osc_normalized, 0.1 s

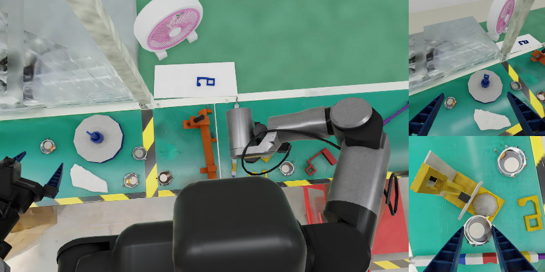R 274 -173 41, 3 -29 -96, -98 20 -9, 43. L 248 418 250, 77 -30 -56, -37 -93 0, 101. Camera 129 3 1147, 17 -1 -99, -8 -100 0

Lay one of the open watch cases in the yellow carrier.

[-0.041, -0.036, 0.007, -0.075, 0.028, 0.284, 1.00, 0.000, 0.000, 0.000, 0.000, 0.000, 0.000, -1.00]
